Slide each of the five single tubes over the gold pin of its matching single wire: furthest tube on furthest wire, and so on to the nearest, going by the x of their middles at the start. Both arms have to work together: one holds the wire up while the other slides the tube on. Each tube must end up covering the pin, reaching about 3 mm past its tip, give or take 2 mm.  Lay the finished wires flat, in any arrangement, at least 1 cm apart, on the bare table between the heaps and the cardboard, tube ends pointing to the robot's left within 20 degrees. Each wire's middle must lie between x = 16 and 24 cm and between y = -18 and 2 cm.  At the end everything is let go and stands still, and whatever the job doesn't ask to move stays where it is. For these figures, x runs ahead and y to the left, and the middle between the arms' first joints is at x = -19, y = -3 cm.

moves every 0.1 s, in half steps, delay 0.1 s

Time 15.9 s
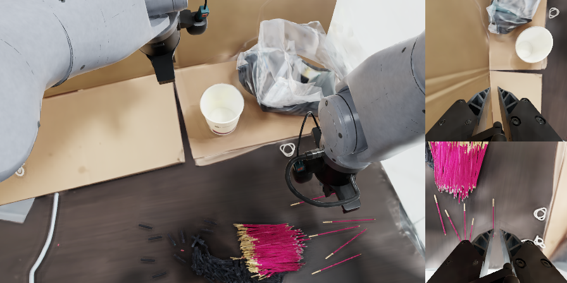C566 R546704320500600500472499596009e556565300 L475675368498596528522528407012e451576287

L496498501
hold
hold
hold
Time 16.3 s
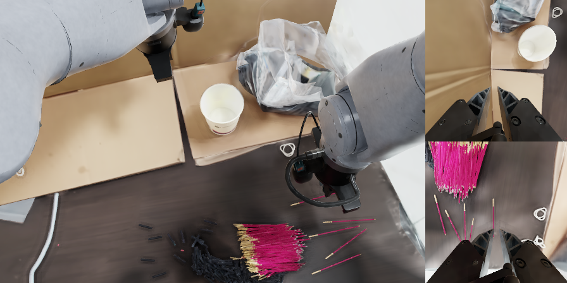C566 R546704320500600500472499596009e556565300 L475675368498596528524527407012e452575287

hold
hold
R500502498 L498500475498504502500
R501504496 L494500450496510501500
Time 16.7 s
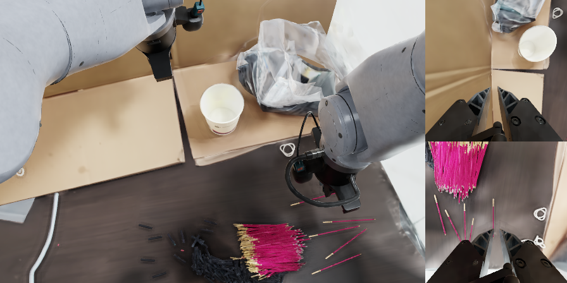C566 R546704320500600500472500596009e556565300 L475674367498596528523528407012e450573286

R499506496 L491502432492514501500
R499506496 L492504428490514500500
R499506496 L493504432492512501500
R498506498 L491506434491512503500
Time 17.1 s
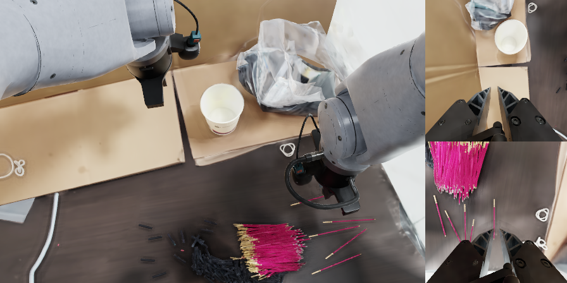C566 R546705320500600500472500596009e556566300 L474675353500597523514522403012e445566284

R498506498 L490510427491514503500
R498506498 L489510429492514501500
R498506498 L489514429490514500500
R498506498 L489516431491514503500
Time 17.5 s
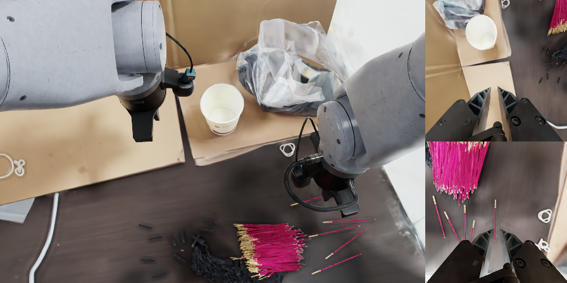C566 R546706319500600500472500596009e556567301 L472677339501599517503517401012e441561281

R498506498 L491518432491512503500
R498504498 L493522432492512501500
R498504500 L491526432492514501500
R498504500 L491528434490514500500
